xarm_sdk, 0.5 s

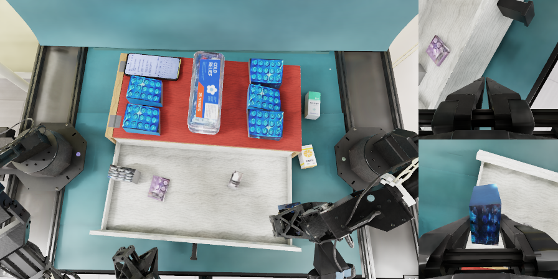R -166 -206 133, 0 1 -100, -19 98 1, 33. L -255 143 48, 60 -34 -73, -78 -45 -43, 0. Camera -163 5 806, 28 0 -96, 2 -100 1
right.set_servo_cartesian([-166.2, -206.1, 132.6, 179.4, -0.1, -168.9])
right.set_gripper_position(423)
left.set_servo_cartesian([-255.0, 142.9, 48.1, -149.3, -32.2, -77.9])
left.set_gripper_position(0)

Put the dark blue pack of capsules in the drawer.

right.set_servo_cartesian([-166.8, -170.9, 78.7, 179.6, 0.0, -174.8])
right.set_gripper_position(236)
left.set_servo_cartesian([-255.2, 142.9, 48.2, -149.4, -32.2, -77.8])
